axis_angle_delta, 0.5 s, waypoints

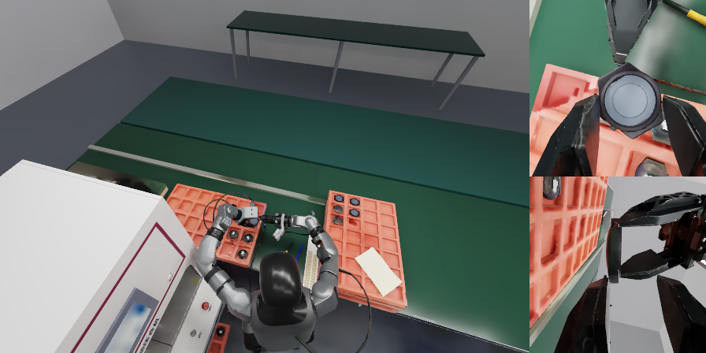R 363 46 186, 23 97 -9, -21 14 97, 33. L 361 88 177, 14 -60 -79, -98 4 -20, 44. Camera -128 67 1104, 63 -4 -78, -6 -100 0

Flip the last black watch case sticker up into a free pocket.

right position: 0.1 1.3 -0.2; rotation: -0.42 -0.39 0.82 0.9; gripper: 3.4
left position: 0.3 -1.0 1.3; rotation: -0.81 -0.50 0.32 2.4; gripper: 3.3
